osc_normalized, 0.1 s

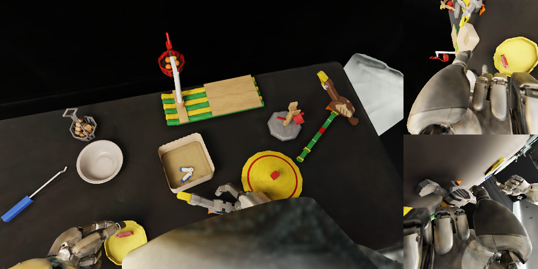R 303 -37 40, 27 71 -65, -93 36 0, 54, tips -61 -58 202, -57 -123 203, -28 -75 100, -8 -78 94, 10 -86 82. L 293 212 108, 23 -82 -52, 19 56 -80, 43, tips -50 70 197, -49 123 197, -26 77 97, -6 80 93, 13 86 84. Camera 180 34 788, 41 -8 -91, -20 -98 0

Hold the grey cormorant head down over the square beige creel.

[0.000, 0.001, 0.004, 0.000, 0.000, 0.000, -0.19, 0.000, 0.000, 0.000, 0.000, 0.000, 0.000, 0.000, 0.000, 0.000, 0.000, 0.000, 0.000, 0.000, 0.000, 0.000, 0.000, 0.000, 0.000, 0.000, 0.000, 0.000, 0.10, 0.000, 0.000, 0.000, 0.000, 0.000, 0.000, 0.000, 0.000, 0.000, 0.000, 0.000, 0.000, 0.000, 0.000, 0.000]
